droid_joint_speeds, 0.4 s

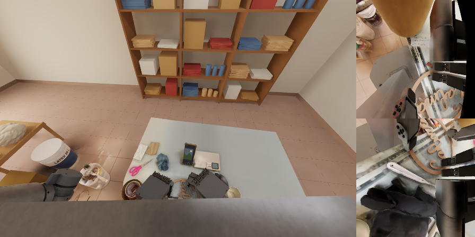R joints 105 -81 -16 30 -111 -68 -9, 180 -108 20, -9 17 -98, -99 3 10, 91, tips -104 -29 156, -156 -123 150, -136 -146 145, -51 -80 42, -34 -101 42. L joints -112 -95 22 75 47 -71 75, 149 81 38, -36 1 -93, 91 22 -35, 67, tips -108 46 148, -134 116 145, -113 137 139, -47 84 41, -28 104 40. Torso joints 61. Base. Camera 35 -1 840, 68 0 -74, -2 -100 -1

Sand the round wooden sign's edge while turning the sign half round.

[0.00, 0.00, 0.00, 0.00, 0.00, 0.00, 0.00, 0.45, 0.000, 0.000, 0.000, 0.000, 0.000, 0.000, 0.000, 0.000, 0.000, 0.000, 0.000, 0.000, 0.000, 0.000, 0.000, 0.02, 0.01, 0.02, 0.02, 0.02, -0.03, -0.01, 0.61, 0.000, 0.000, 0.000, 0.000, 0.000, 0.000, 0.000, 0.000, 0.000, 0.000, 0.000, 0.000, 0.000, 0.000, 0.000, 0.000, 0.000, 0.000, 0.000]
